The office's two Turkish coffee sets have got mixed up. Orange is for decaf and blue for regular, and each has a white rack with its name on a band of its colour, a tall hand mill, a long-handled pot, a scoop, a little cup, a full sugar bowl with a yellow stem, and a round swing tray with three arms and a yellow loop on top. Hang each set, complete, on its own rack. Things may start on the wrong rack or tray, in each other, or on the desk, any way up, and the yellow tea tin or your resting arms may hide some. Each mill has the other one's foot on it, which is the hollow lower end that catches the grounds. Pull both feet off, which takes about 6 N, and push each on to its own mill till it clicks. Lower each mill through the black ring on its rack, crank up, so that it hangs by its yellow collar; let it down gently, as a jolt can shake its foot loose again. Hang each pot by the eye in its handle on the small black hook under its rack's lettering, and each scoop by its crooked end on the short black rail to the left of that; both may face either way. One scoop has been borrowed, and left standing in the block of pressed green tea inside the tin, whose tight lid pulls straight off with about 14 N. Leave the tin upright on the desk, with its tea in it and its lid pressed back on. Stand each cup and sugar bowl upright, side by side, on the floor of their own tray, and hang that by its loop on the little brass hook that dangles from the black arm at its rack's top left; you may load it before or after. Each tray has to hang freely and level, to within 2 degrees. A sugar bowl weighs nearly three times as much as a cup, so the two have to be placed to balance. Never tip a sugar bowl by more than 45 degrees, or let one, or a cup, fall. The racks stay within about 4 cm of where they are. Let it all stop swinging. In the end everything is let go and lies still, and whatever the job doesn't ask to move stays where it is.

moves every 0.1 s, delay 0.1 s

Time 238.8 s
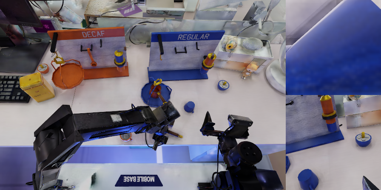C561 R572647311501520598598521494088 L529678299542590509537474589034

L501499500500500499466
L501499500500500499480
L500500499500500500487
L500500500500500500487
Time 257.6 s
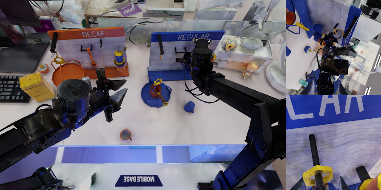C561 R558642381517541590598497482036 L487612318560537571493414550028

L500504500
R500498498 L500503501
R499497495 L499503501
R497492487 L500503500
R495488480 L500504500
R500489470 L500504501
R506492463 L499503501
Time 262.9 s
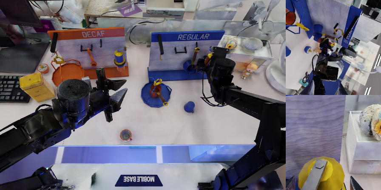C561 R574646378513535593599501486060 L487612318560537571493414550028

R502501504 L500503500
R503501503 L500503501
R503501501 L499504501
R502500500501500500463 L500503501
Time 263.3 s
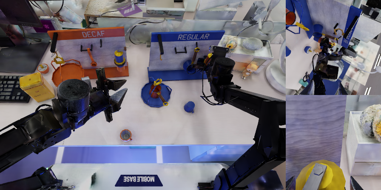C561 R575646379513535593599501485060 L487612318560537571493414550028

R502500500501500500463 L500503500
R502500500500500500476 L500503500
R501501499500500500486 L500504501
R501502499500501500486 L499504501
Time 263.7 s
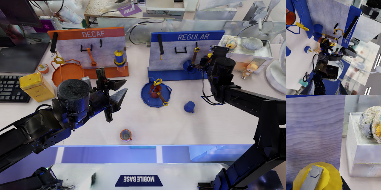C561 R575646379513534593599502486037 L487612318560537571493414550028

R502501499500501500486 L500503501
R502501499 L500503501
R502501499 L500503500
R502502499 L500504500
R501502499 L500504501
R501501499 L499503501
R502501499 L500503500
R502501499 L500503501
R501502499 L500503501
R501502499 L500503500
R502501499 L500504500
R502501499 L500503501
R502502499 L499503501
R502501499 L500503501
R502501499 L500503500
R502502499 L500504501
R502501499 L500504501
R501501499 L500503500
R502501499 L500503500
R502501499 L500503501
R502502499 L499504501
R502501499 L500503501
R502501499 L500503501
R502501499 L500504500
R502502499 L500503500
R502502499 L500503501
R501499499 L498503496500500502500
R501498500 L497502490502501502500
R502493500 L491505478507504505505
R502488500500501499490 L487508470511507509505
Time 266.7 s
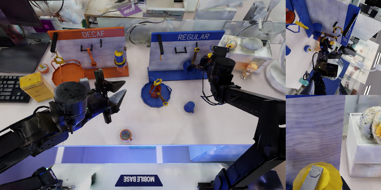C561 R575646379513535593599502486037 L486612314562535571496412547030

R502483500 L486512469518510512507
R502477501503500500490 L485518472522512515505
R501472502504500500490 L486523479524513517505
R500470502503500500490 L488522484525514517500
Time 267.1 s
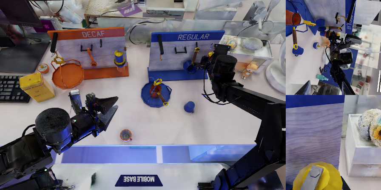C561 R575643379513536592599501485037 L480616304567528569512404527037

R501467501 L491523488525515516500
R501464501 L492524490525515516500
R500460501 L492525493525516516505
R500459500 L493526495525516517505
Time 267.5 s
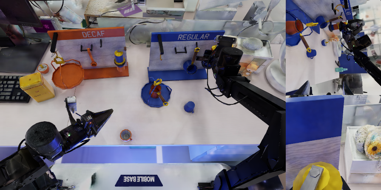C561 R575632380513536592599501485037 L475625299575520563534407489040

R498458497 L494528497526516517505
R497459494502498500490 L494527498526517516500
R486464483501494500490 L494528501526517516500
R477467473501489500490 L495528502526517515500
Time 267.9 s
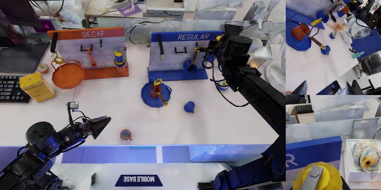C561 R575621378512535593599501487037 L472635300581519555546421460044

R461476464501483500490 L495529504526517515500
R451486459500478499490 L495528506527517515505
R443498458499475499490 L496529509527517514507
R441501459499474499490 L496529511527516514505
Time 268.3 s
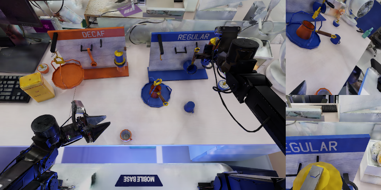C561 R560614365492536593600501508037 L469647303587521544548446431048

R440505462500474499490 L497530515527516514500
R440508464501474499490 L497529520527516514500
R440511466501474500490 L499531526525515512506
R440510467502474501490 L500533530523514511506
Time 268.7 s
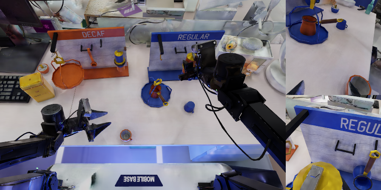C561 R534620348459540582590501544037 L468660312591526533538481410053

R439511469504473501490 L502527528518511509506
R439512470504473501490 L503521523513508506500
R439515473504474502490 L503513511505505503500
R439518474503474502490 L502507502501503501500
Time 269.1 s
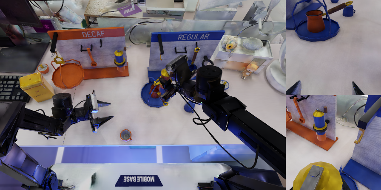C561 R514626337436539566573502569037 L469668322591528530531501405058

R440521476504475503490 L501503497
R440523477504475503490 L501504495497502499500
R443527482504476504490 L501504495497502499500
R445529486504476504490 L502503494497502499500
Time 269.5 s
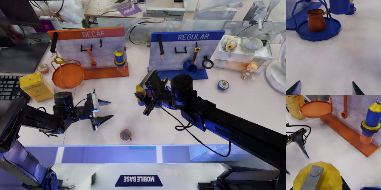C561 R492639328419539543548503588037 L469668323591529529530503405058

R455526494504481504490 L501503494497501499500
R464522498505485505490 L501503495497501499500
R479515502504491504490 L501503495497501499500
R488510502503495503490 L501502495
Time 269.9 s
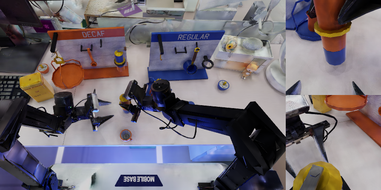C561 R477654325411538525528504596037 L469668323591529529529503404058

R493503501503497503490 L501502495
R495502500503498503490 L501503495
R497499499503498503490 L501503495
R498498498502498502490 L501502495
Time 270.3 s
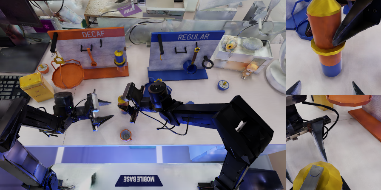C561 R475658326410536524526502596037 L469668323591529529529503404058

R498498498 L501502495
R499498498 L501502495
R499498498 L501502495
R499498498 L501503495
R499498498 L501503495
R499498498 L501502495
R499498498 L501502495
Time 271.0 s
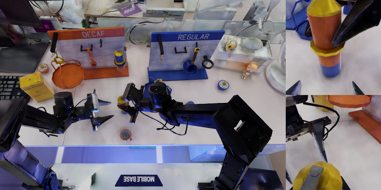C561 R475658326409535524526501597037 L469668323591529529529503404058

R499498499 L501502495
R499498500 L501502495
R499498500 L501503495
R499498500 L501502495
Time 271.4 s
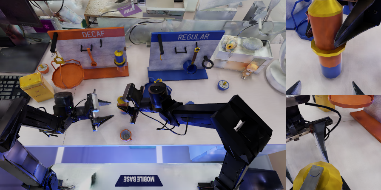C561 R475658325409535523525502597037 L469668323591529529529503404058

L501502497
R499498500 L501502497
L501502497
L500501498
L500501498
L501501498
L501501498
L500501498
L500501498
L501501498
L501501498
L501501498
L500501498
hold
L503503499
L506504500
L513507503500501499500
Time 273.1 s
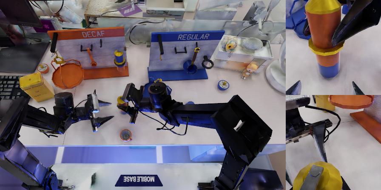C561 R475657325409535523525501597037 L469669322592529528529501404058

L518509507500500498500
L512506506
L510503507
L511504506
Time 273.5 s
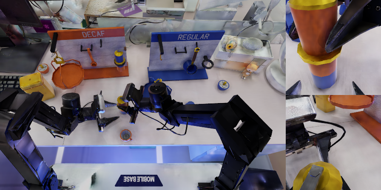C561 R475657325409535523525501597037 L475671324593527527527501404058

L513506505
L510505505
L507503505
L506503504
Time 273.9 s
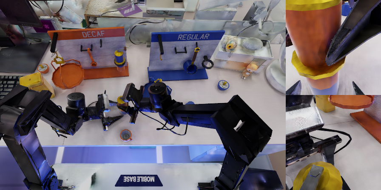C561 R475657325409535523525501597037 L479673325593527526527501404058

L507503504
L506504504
L505503504
L504503503
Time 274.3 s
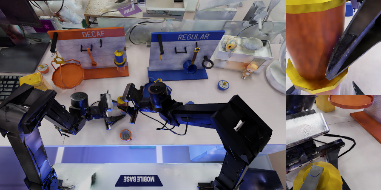C561 R475657325409535523525501597037 L482674325593527526527501404058

L502502502
L501502502
L500501502500499500463
L500501501500499500463
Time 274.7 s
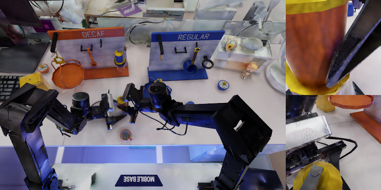C561 R475657325409535523525501597037 L482674326593527527527501404052

L499502501500499500476
L499502501500499500486
L500501500499499500486
L500501500499499500486
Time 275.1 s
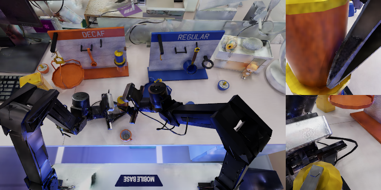C561 R475657325409535523525501597037 L482674326593526527528501404037

hold
hold
hold
hold
hold
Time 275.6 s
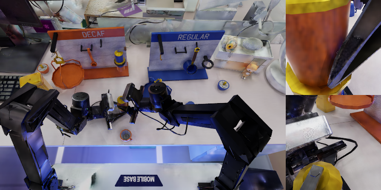C561 R475657325409535523525501597037 L482674326593526527528501404037

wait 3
R501499500
hold
R500497500 L500500500
R500494500 L500499500
R500491500
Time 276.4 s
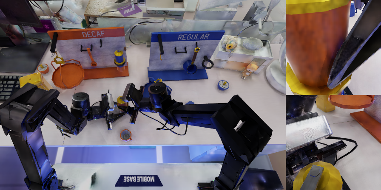C561 R475657325409535523525502597037 L483674326592526527528501404037

R500487500
R499483501
R499482501 L498502501
R499483501 L498502501
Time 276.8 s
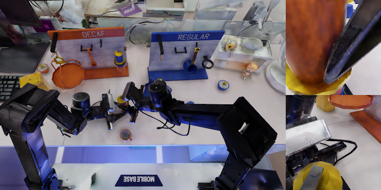C561 R475654325409536523525502597037 L483674326592527527528501404037

R500491499
R501495498
R501494499
R500494499
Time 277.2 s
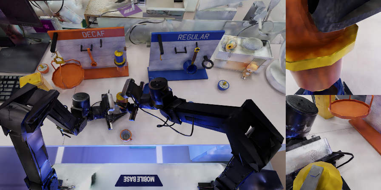C561 R475650326409534523525501597037 L483674326592527528529500404037

R500496499
R501497499
R501498499 L501499499
L501498499
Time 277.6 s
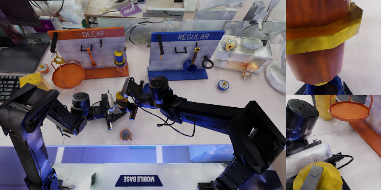C561 R475648325409534523525501597037 L482674326592527528529500404037

hold
hold
L501499499501501500522
L501499499501501500522
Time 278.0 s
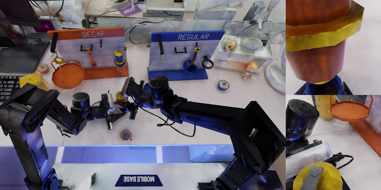C561 R475648325409534523525501597037 L482674326592527528529500404039

L501499500500501500515
hold
hold
L500498500
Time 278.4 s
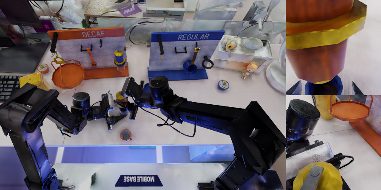C561 R475648325409535523525501597037 L483674326592528527528499404057

L500497500
L498497499
L496496499
L488493496
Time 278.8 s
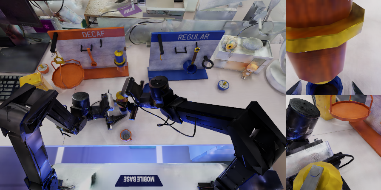C561 R475648325409535523525501597037 L482674326592527527528500404057

L482490494
L475486492500499500500
L472484492
R497498502 L468479496499494502500
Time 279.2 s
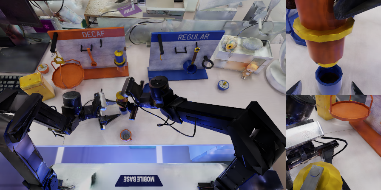C561 R475648325409535523525501597037 L474669325592527529530500405057

R494496504500502501490 L466476499497489503500
R481494512500507501490 L463471502496483504500
R471494520500511501490 L460470504495477505500
R462503528499515501490 L458470499494474505500
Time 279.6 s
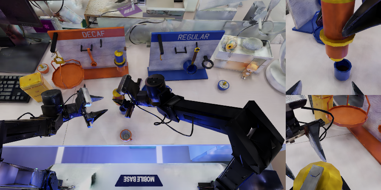C561 R470645328410533527528500596037 L461657325585530543545502411057

R459514532498517501490 L457473494492473504500
R466528528498516501490 L459479487492473503500
R473533523499513501490 L460483483492473502500
R485529516500509501490 L462488478493473501500
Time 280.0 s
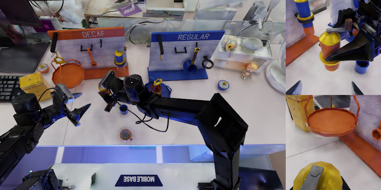C561 R455652337415534541544501590037 L445644322564536568572502431057

R493523510501505501490 L463491474494473501500
R498513506501503502490 L471497477494477501500
R499509505501502502490 L477501481494482500500
R500507504 L486504489496489499500
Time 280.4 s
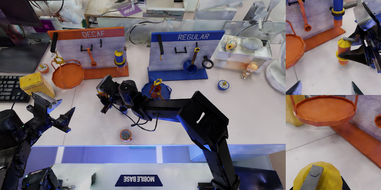C561 R452661340417534544548502588037 L432639314540540583589502455057

R501507503 L493503495497494499500
R501505502 L497502499498497500500
R501504502 L497501500
R502504502 L498500501
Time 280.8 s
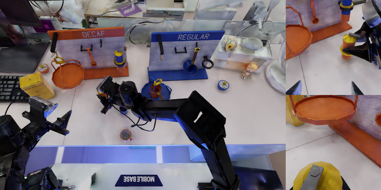C561 R452662340417533545548502588037 L430640311535542584592500461057

R502504502 L498499501
R502503502 L498499502
R502503502 L498499502
R502503502 L498499502
R502503502 L498498502
R502503502 L498498502
R502503502 L498498502
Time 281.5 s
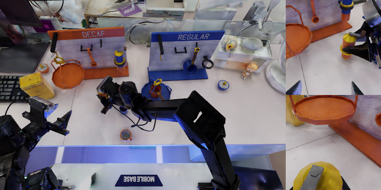C561 R452662340417533545548502588037 L430640311535542584592500462057

R501502502 L498498502
L498498502
L499498501
hold
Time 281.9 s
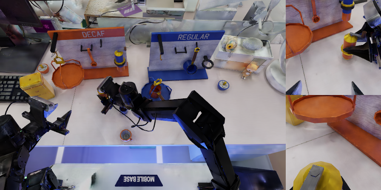C561 R452663340417533545549502587037 L429640311534543584593500462057

hold
hold
hold
R500499500501500500520
R500500500501500500520
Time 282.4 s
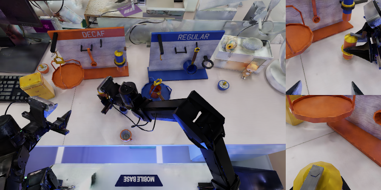C561 R452663341417533546549502587039 L429640311534543584593500462057

R500501500500500500514
R501504499
R501505498
R501506498
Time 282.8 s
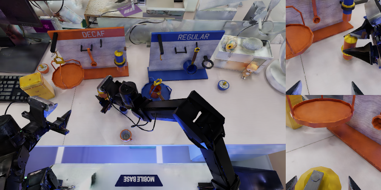C561 R452661341417531546549501587055 L429640311534542584593500462057

R501506499
R503504497
R506503496
R513499492
R519493489
R524487484
R527484480
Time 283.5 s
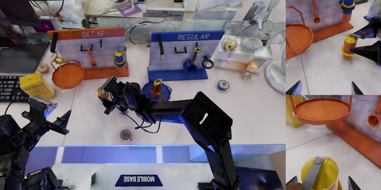C561 R457659338418531547550501587055 L429640311534542584593500462057

R524477476
R521470474
R518468485499503498500
R517470497499507499500
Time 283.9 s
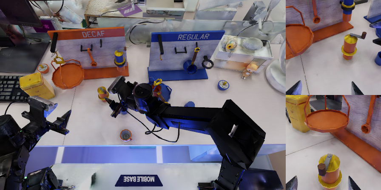C561 R465646331417529548550501587055 L429640311534542584593500462057

R520482524499514500500
R522491544501518501500
R524500559502520502500
R523505562502520503500
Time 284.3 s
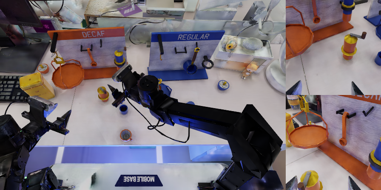C561 R473636345428523565567500574055 L429640311534542584593500462057

R519510555502516503505
R515512548502513503505
R510513531501508501500
R506511518500505500500
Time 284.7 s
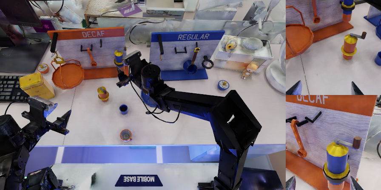C561 R480639364440517578579500561060 L429640311534542584593500462057

R501507507
R500506502
R500506500
R501506500
